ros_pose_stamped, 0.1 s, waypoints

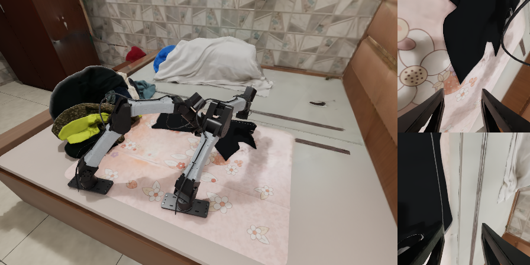R 606 -421 106, 72 -1 -69, 69 -6 72, 49. L 353 -257 116, 18 -59 -79, 30 -73 61, 49. Camera -389 -376 757, 74 17 -65, 23 -97 0
right_pose: {position: {x: 0.6061, y: -0.4211, z: 0.1060}, orientation: {x: 0.670, y: 0.631, z: 0.282, w: 0.272}}
right_gripper: {position: 0.0493}
left_pose: {position: {x: 0.3531, y: -0.2572, z: 0.1160}, orientation: {x: 0.930, y: 0.175, z: 0.036, w: 0.322}}
left_gripper: {position: 0.0493}

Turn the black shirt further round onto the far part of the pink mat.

right_pose: {position: {x: 0.5952, y: -0.4286, z: 0.1167}, orientation: {x: 0.659, y: 0.641, z: 0.276, w: 0.281}}
right_gripper: {position: 0.0498}
left_pose: {position: {x: 0.3736, y: -0.2411, z: 0.1289}, orientation: {x: 0.925, y: 0.193, z: 0.061, w: 0.321}}
left_gripper: {position: 0.0497}
